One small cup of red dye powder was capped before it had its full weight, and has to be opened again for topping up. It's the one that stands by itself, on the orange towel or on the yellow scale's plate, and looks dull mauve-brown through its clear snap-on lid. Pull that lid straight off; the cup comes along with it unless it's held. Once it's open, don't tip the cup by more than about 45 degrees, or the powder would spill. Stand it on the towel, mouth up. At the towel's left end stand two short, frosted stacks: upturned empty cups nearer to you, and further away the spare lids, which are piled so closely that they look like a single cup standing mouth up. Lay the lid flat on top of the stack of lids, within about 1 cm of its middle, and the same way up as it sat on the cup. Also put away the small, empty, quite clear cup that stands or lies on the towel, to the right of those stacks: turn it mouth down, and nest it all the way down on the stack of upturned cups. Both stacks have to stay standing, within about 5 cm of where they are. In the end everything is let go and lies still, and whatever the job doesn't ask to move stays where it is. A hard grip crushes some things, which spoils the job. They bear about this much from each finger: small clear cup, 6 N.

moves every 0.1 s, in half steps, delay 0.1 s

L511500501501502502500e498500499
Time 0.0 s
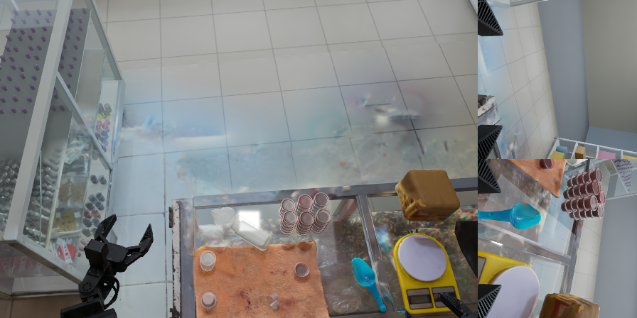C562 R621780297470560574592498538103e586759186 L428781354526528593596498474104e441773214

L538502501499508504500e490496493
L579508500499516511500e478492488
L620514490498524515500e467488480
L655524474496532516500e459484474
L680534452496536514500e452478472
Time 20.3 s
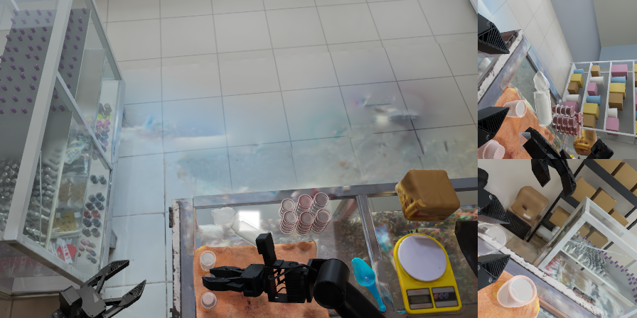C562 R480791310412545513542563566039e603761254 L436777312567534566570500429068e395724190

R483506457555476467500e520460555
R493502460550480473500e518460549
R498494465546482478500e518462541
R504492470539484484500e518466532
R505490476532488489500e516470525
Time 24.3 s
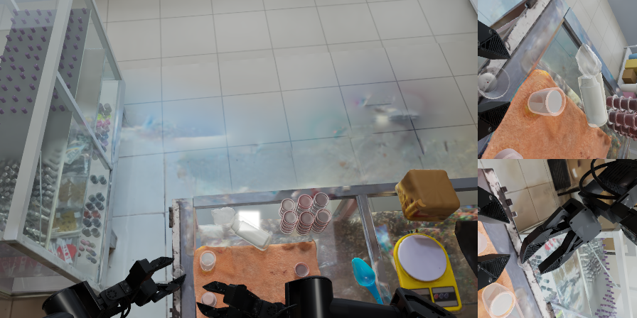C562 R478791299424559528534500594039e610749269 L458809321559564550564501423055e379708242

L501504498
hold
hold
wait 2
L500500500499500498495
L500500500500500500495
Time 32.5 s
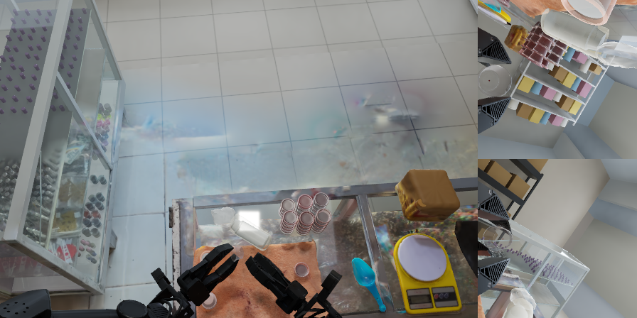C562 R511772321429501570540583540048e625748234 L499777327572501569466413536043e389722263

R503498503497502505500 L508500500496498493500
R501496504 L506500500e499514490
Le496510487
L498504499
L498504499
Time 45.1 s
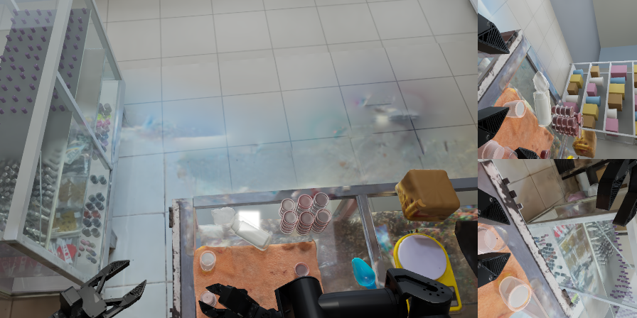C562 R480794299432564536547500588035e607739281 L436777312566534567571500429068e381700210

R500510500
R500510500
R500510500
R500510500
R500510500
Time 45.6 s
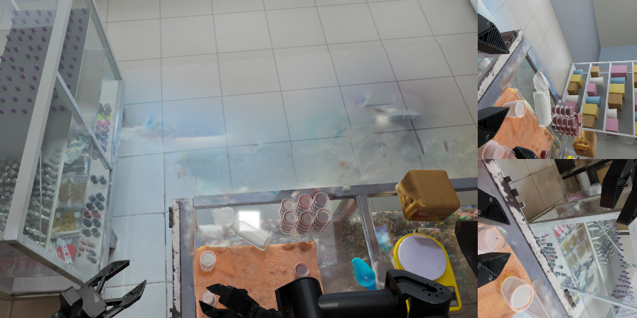C562 R480796300432564536547500588035e607739280 L436777312566534567571500429068e381700210

R500510500
R500510500
R499512498
R499512498
R499510498
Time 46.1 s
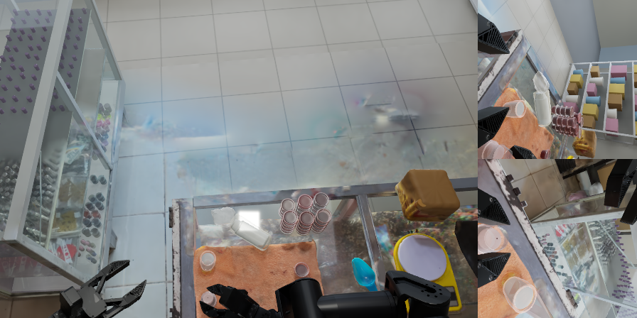C562 R480798300432564536547500588035e607740280 L436777312566534567571500429068e381700210

R498508501
R498510501
R498510499
R499510498
R498508499
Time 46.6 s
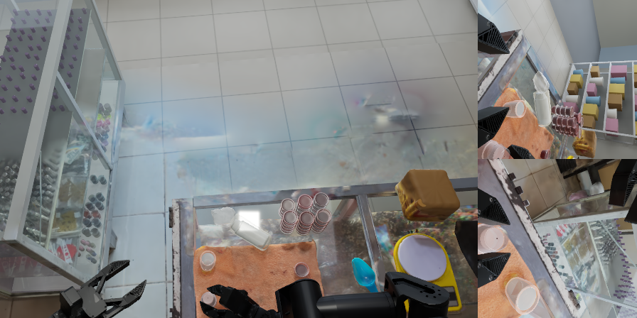C562 R480800300432564536547500588035e607741279 L436777312566534567571500429068e381700210

R500510500
R498510499
R499510498
R498510499
R500510500
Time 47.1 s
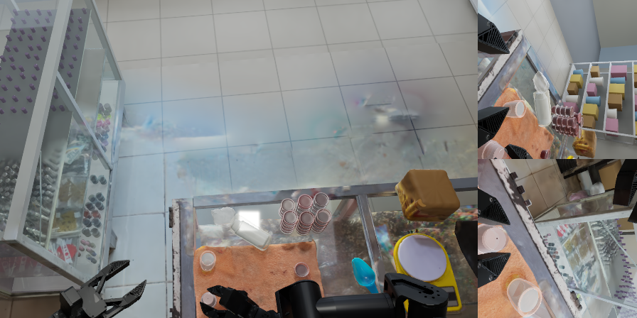C562 R480802300432564536547500588035e607741279 L436777312566534567571500429068e381700210

R499510498
R499510498
R500510500
R498508501
R498508501
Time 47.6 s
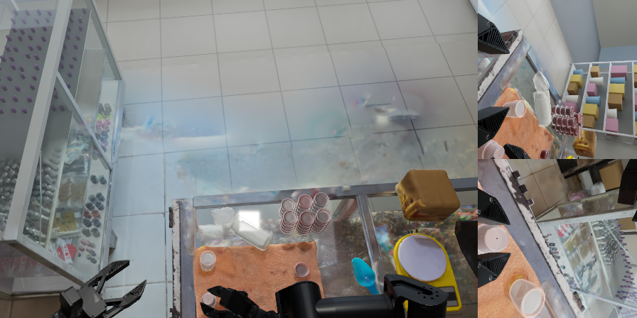C562 R480804300432564536547500588035e607742278 L436777312566534567571500429068e381700210

R498508499
R499508498
R499508498
R499510498
R499512498
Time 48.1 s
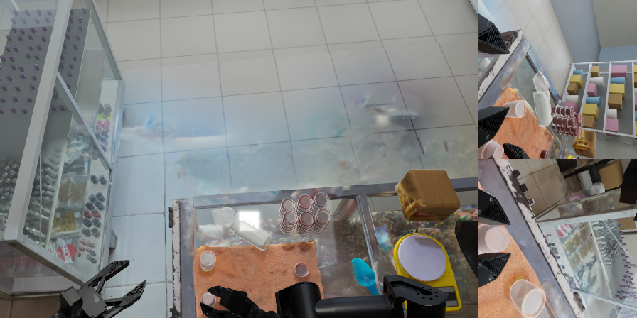C562 R480805300432564536547500588035e607742278 L436777312566534567571500429068e381700210

R500500500
R500500500
hold
hold
hold
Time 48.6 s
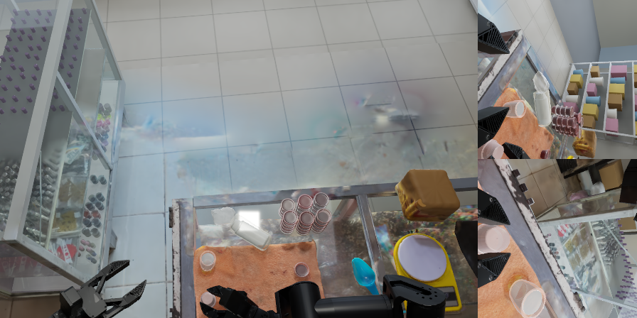C562 R480805300432564536547501588035e607742278 L436777312566534567571500429068e381700210

R500502500501500502533
R500502500501500502533
R502504499500500500525
R500502500500500500509
hold
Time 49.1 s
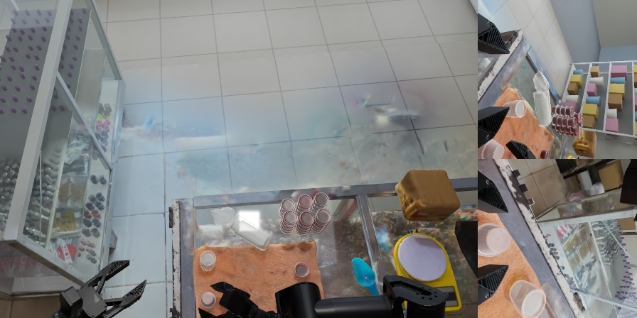C562 R480805300432563536547501588066e607742278 L436777312566534567571500429068e381700210

hold
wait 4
R504474499
R507450496
R506434500
R508434500
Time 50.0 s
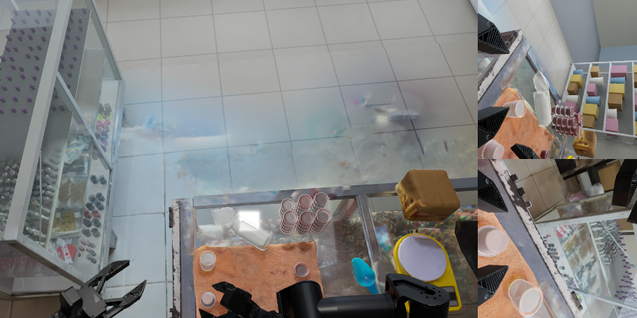C562 R481800299432564536547501588067e608741279 L436777312566534567571500429068e381700210

R504458501
R501482502
hold
hold
R506500505e505498496
R523504516498506501500e521494486
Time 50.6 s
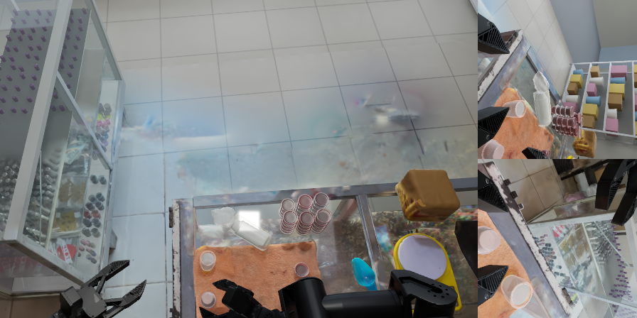C562 R482793299431563536547501588067e610737279 L436777312566534567571500429068e381700210

R547510534495512504500e541488469
R574514547493514506500e563480450
R600518558495518506500e575472434
R622520562497520503500e580462423
R640518557496520501500e577450413
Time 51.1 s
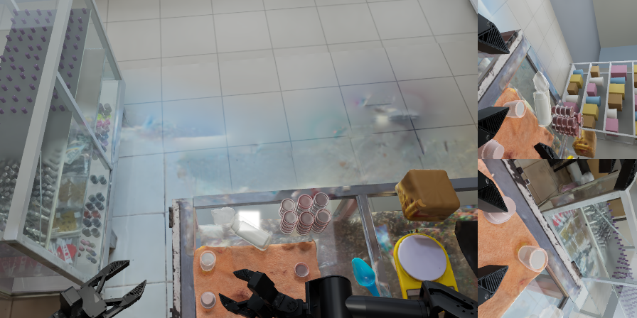C562 R498795309432562540555507583067e622732268 L436777312566534567571500429068e381700210

R654514551500518500500e573438408
R659508539503514497500e564428404
R659504524502510493500e552422408
R648494513504508493500e540420415
R632490503504504491500e528424425
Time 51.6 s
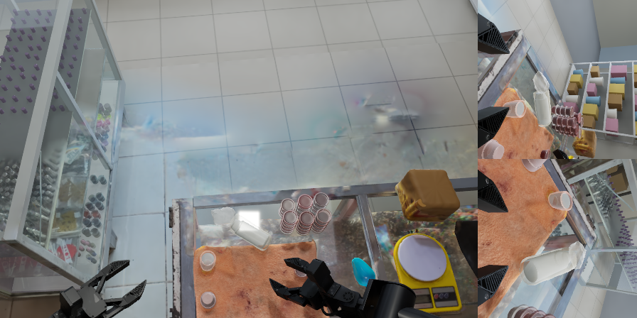C562 R534796318437561548564505577067e638717247 L436777312566534567571500429068e381700210

R608492493502502491500e516434441
R582492495502500493500e510450455
R549496496502500493500e503470474
R523498500e502486491
R504498499
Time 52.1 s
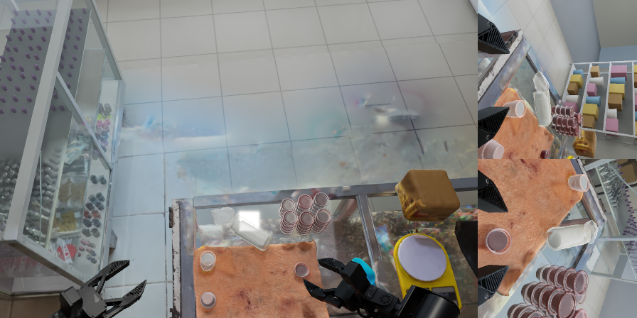C562 R555794317442564550565500576067e642704235 L436777312566534567571500429068e381700210

hold
hold
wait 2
R494516508e498516513
R481554526e493554540
R464586535e484582559
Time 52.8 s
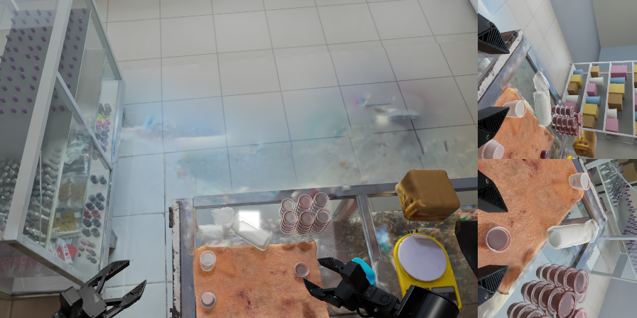C562 R554796319442564550565499576067e642705236 L436777312566534567571500429068e381700210

R464578527e482572551
R480540510e488536524
R497512503
hold
hold
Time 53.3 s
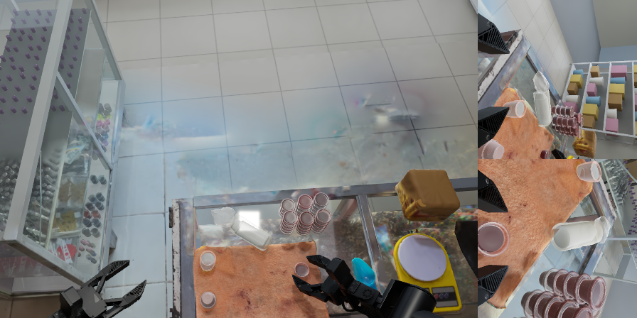C562 R549807323442564550565500576067e639716244 L436777312566534567571500429068e381700210

hold
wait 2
R500500500500500500474 L500500500500500500486
R500500500500500500474 L500500500500500500486
R500500500500500500480 L500500500500500500489
R500500500500500500492
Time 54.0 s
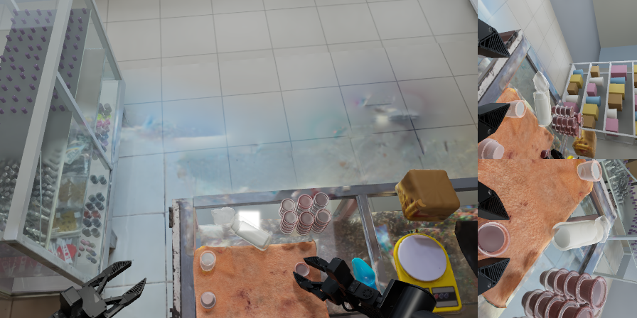C562 R549808323442564550565500576047e639716244 L436777312566534567571500429058e381700210

R500500500500500500495
R500500500500500500495
R500500500500500500495
R500500500500500500505
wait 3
R496478509500508500500
R495458518500514500500
R488450529501520502500
R488458539501528502500
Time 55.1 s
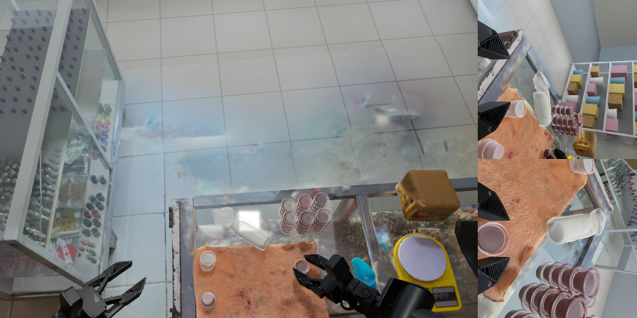C562 R549804326446565554571500571047e639715244 L436777312566534567571500429055e381700210

R486474523501516502500
R487486504
R498496499
R498498499
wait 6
L529506500
L558512500501502498500
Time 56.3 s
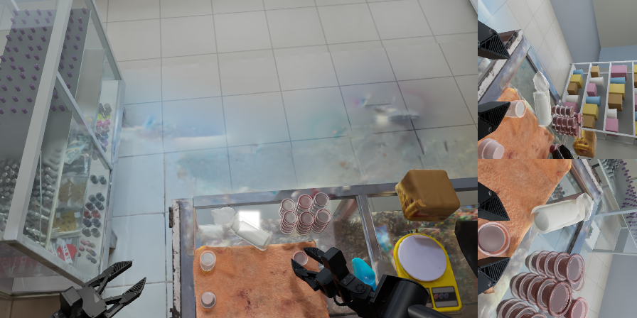C562 R547799329451564559577500564047e639716246 L436778312566534567571501430055e381700210

L555508496
L553510497
L565512500502502499500
L558508498
L556508498501504496500
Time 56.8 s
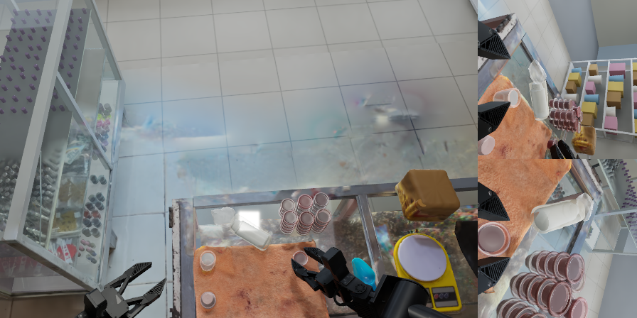C562 R547799329451564559577500564047e639716246 L450781312567532567570501429055e380703216

L563512500
L557508496
L557508496501504498500
L565514500
L558508498
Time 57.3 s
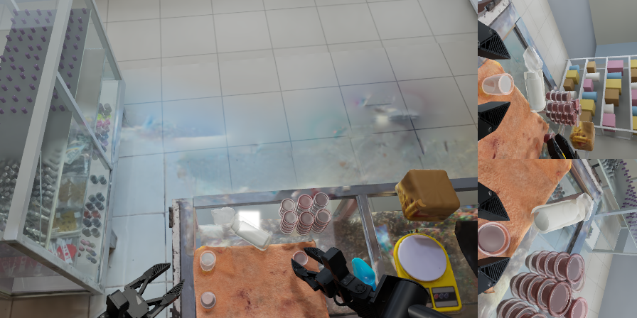C562 R547799329451564559577500564047e639716246 L463784313568531567570501429055e379707225

L557508496501506498500
L564514498
L555510496
L557510494499504496500
L564514498501502496500
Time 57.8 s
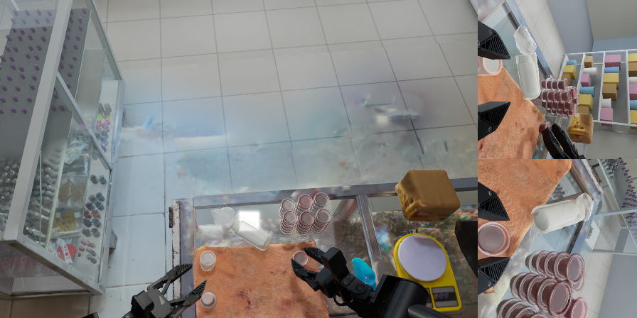C562 R547799329451564559577500564047e639716246 L476786313569529566569501427055e380712238

L555512496
L557512496
L563516502502502499500
L556510498
L556512498
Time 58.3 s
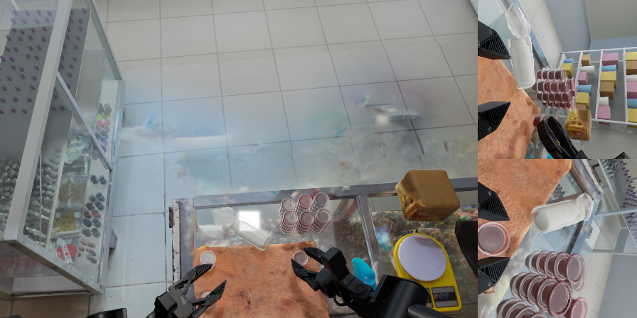C562 R547799329451564559577500564047e639716246 L490789314571527565568500427055e384719253

L561516503501502498500
L554508501
L554512501
L562516507502502499500
L552510501
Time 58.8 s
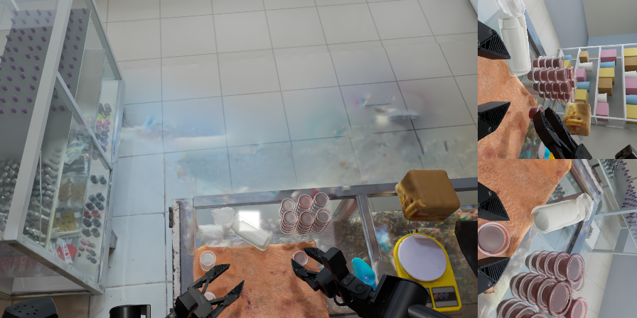C562 R547799329451564559577500564047e639716246 L503792315572526565567500426055e391726263

L553512503
L561518509501502498500
L554510505
L551512504
L561516509
